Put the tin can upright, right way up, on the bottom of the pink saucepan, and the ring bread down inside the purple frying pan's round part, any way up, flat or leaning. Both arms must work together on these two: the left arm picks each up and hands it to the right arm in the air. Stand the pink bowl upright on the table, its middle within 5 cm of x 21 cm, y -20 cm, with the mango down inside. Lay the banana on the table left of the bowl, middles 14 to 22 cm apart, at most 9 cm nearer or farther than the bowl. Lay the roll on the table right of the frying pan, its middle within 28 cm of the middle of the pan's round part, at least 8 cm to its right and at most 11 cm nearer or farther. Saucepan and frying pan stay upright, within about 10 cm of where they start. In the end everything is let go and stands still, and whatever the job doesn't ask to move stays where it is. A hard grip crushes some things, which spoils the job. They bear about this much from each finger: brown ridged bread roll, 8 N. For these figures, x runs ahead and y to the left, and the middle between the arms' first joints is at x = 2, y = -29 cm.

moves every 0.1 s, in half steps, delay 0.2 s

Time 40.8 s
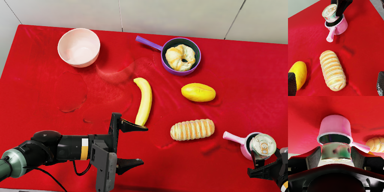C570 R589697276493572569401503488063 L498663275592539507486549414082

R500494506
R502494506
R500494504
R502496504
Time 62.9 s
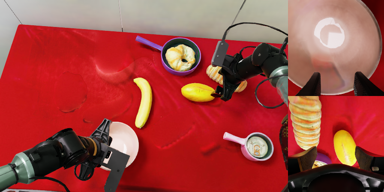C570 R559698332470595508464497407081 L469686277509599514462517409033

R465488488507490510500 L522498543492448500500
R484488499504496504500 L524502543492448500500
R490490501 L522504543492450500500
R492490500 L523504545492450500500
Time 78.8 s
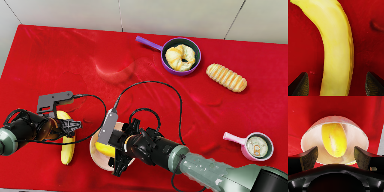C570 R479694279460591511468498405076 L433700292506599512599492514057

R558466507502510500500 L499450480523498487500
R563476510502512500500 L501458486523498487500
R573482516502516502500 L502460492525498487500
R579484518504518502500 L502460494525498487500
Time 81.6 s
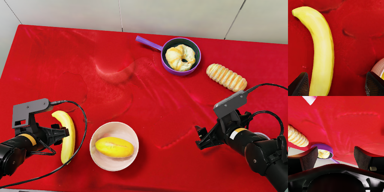C570 R545680295474583550413503450076 L433684288519590539596475512057

R502494502
R502494502
R500494502
R500496500
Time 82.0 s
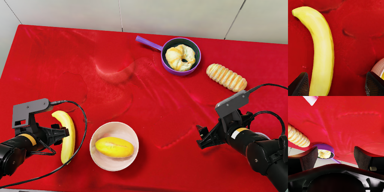C570 R546680296474583550413503451076 L433684288519590539596475512057

hold
hold
hold
hold
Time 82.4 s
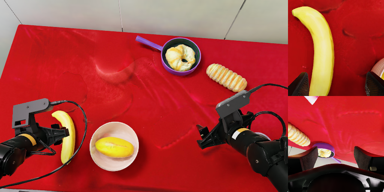C570 R546679296474582551413503451076 L433684288519590539596475512057

hold
hold
hold
hold
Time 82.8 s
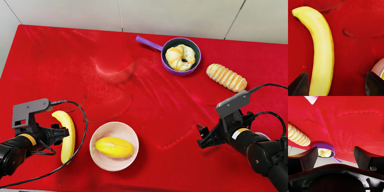C570 R546679296474582551413503452076 L433684288519590539596475512057

hold
hold
hold
hold
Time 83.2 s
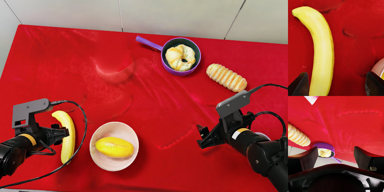C570 R546679296474582551412503452076 L433684288519590539596475512057

hold
hold
hold
hold
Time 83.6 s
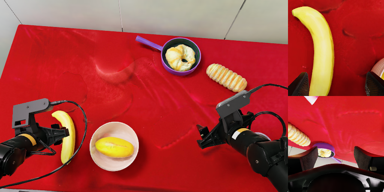C570 R546679296474582551412503452076 L433684288519590539596475512057

done
